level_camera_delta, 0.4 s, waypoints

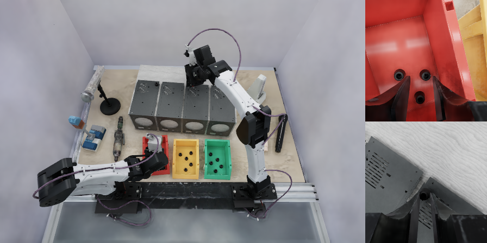R 37 757 614, -45 73 51, 85 18 49, 16. L -104 937 292, 22 70 67, 97 -15 -17, 31. Camera 970, 1 88 47, 100 -1 0

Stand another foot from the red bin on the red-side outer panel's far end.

R499508501502502500496 L506510500500500498499
